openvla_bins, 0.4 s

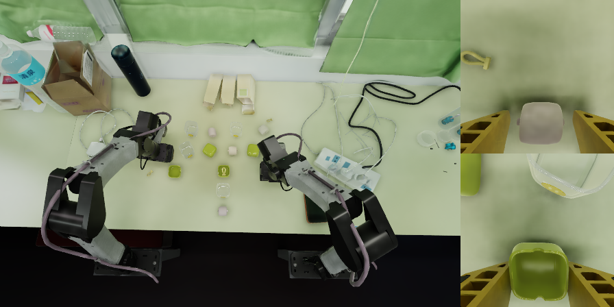R 152 69 906, 2 13 99, 100 1 -2, 44. L -259 1 938, 3 14 99, 99 11 -4, 57. Camera 903, -1 -32 -95

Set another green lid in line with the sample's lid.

128 128 128 128 128 128 90 128 129 128 128 128 129 144
